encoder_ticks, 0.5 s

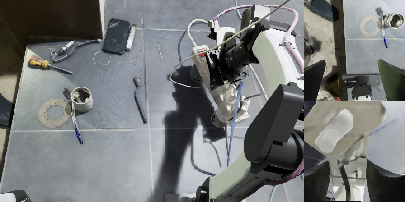R joints -14 102 82 -58 -9 -30, 339 -304 105, 23 10 -97, 29 -96 -3, 52. L joints 12 85 109 -88 6 11, 272 275 303, 45 -2 -89, 0 -100 1, 87. Camera -3 -3 711, 42 -13 -90, -6 -99 12
1890,3214,2985,1385,1946,1708,52,2184,3020,3291,1051,2118,2168,87

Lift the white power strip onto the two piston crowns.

1891,3175,2982,1386,1948,1708,11,2184,3020,3291,1051,2118,2168,87
